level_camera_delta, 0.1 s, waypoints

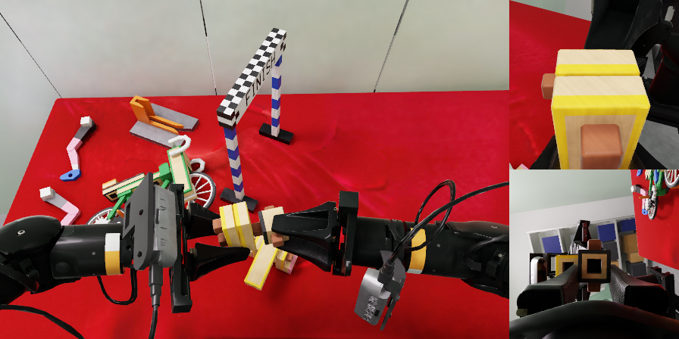R 21 413 161, -98 12 18, 9 98 -16, 31. L -39 425 158, 93 34 12, 19 -16 -97, 31. Camera 693, -3 85 52, 100 4 0

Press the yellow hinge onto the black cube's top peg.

R502504504500500497469 L504489493501502497469
